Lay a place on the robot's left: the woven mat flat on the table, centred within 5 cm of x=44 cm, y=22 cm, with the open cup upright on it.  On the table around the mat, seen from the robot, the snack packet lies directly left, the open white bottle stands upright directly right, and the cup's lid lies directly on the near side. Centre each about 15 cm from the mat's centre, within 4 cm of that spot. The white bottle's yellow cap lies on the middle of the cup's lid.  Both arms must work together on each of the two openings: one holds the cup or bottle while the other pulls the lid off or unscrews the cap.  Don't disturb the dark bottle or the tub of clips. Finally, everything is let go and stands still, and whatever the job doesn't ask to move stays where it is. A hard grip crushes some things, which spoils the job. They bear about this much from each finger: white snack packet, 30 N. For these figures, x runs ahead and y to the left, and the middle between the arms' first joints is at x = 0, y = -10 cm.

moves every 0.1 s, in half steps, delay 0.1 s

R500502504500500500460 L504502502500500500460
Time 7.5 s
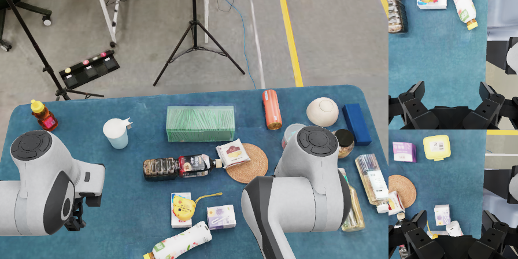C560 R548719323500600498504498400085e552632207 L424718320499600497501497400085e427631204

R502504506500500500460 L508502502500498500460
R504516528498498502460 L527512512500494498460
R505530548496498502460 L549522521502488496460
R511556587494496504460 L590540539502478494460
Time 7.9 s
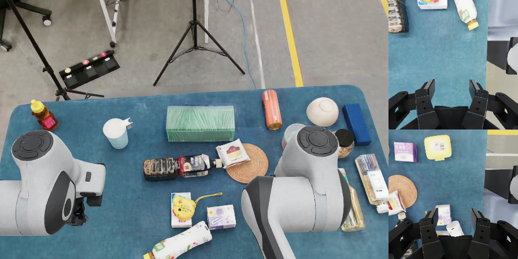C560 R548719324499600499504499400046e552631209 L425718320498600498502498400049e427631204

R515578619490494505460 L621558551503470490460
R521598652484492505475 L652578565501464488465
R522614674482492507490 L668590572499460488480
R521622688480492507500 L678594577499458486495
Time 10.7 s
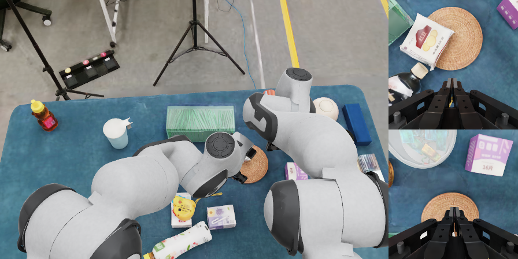C560 R555769387492598484513485402001e553644296 L522771364515597517575500434001e449643286

L500504502
L500500502
hold
hold
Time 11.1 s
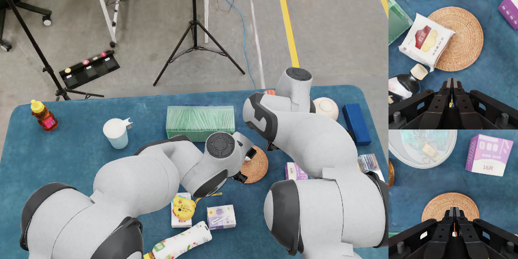C560 R555769387492598484513485402001e553644296 L523772365515597517575500434001e450644287

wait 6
R500502498 L498500498
R500504498 L498502498
R496516496 L496514498
R494528496 L492524498
R490544495 L490540497
R488556495 L490554497
R488560495 L492562496
R488560495 L496564496
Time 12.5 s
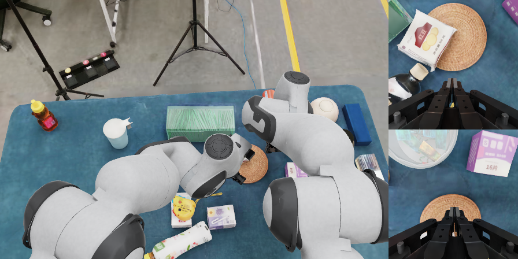C560 R555774387492598483513484402001e553646298 L521776365515597517575500434001e450645289

R492554496 L500558496
R494548496 L502552498
R494538498 L502542502
R494530498 L504534504
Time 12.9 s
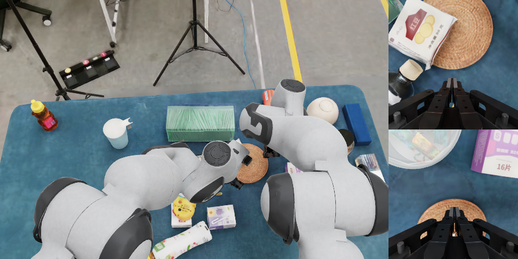C560 R554783386492598483513484402001e552650302 L521784364515598516575500434001e452649292

R494522500 L504524506
R494518500 L504518508
R494514500 L504514508
R494514500 L504512508
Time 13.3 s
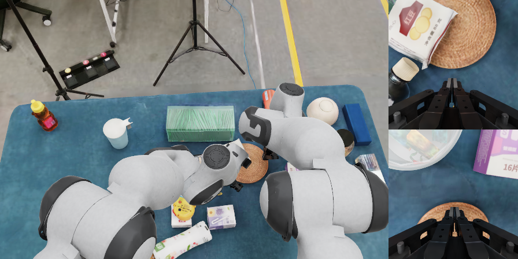C560 R554786386492598483512484402001e552651303 L520787363515598516575500434001e453651293

R494514500 L506512508
R494514502 L506514508
R494514502 L506514506
R496514502 L506514506
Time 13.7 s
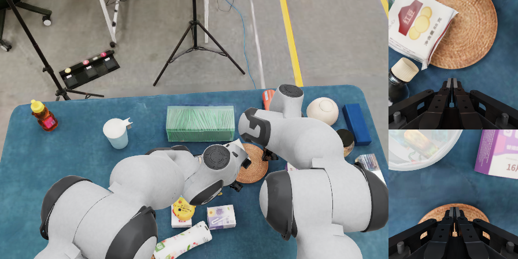C560 R554788386492598483512484402001e552652304 L520788364515598516575500434001e454651293

R496512502 L504514506
R496514502 L504514508
R496514502 L504514508
R496514502 L504514508
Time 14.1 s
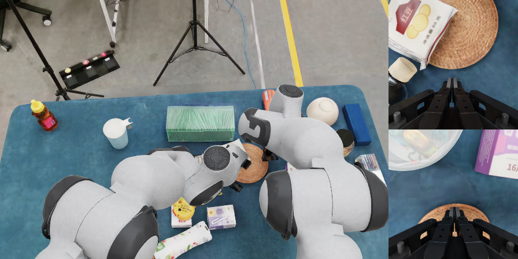C560 R554788386492598483512484402001e552652304 L520789364515598516575500434001e454652294

R496514502 L504512508
R496514502 L504512508
R496514502 L504512508
R496514502 L504512508
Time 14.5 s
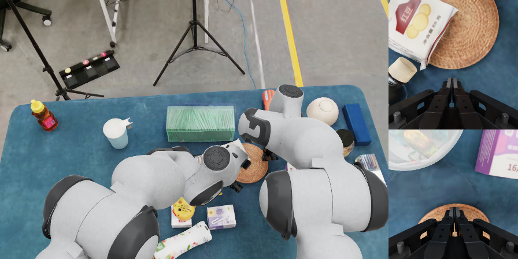C560 R554788386492598483513484402001e552652304 L520790364515598516575500434001e454652294

R496514502 L504512508
R496514502 L504512508
R496514502 L504512508
R496512502 L504512508
R496512502 L504512508
R496512502 L504512506
R496512502 L504512508
R496512500 L504512508
R496512500 L504512508
R496512500 L504512508
R496512500 L504512506
R496508500500498500540 L504510506
R498504500500498500540 L502506504
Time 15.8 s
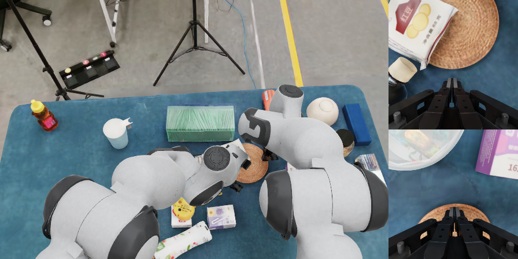C560 R554788386492598483513484402002e552652304 L520790364515598517575500434001e454652294

R500498500500498500540 L500502502
R504494500500500500533 L500500500
R512488507500500500520
R517486515500500500507
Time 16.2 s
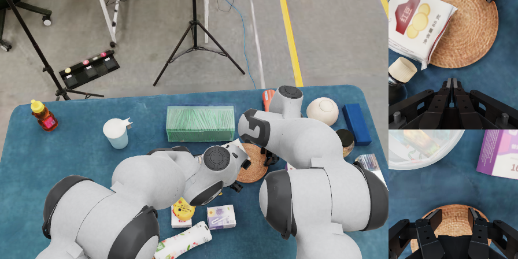C560 R554789386492598483513484402046e552653305 L520790364515598517575500434001e454652294

R525486520
R529488524
R525492518 L502500502
R519494513 L502500504
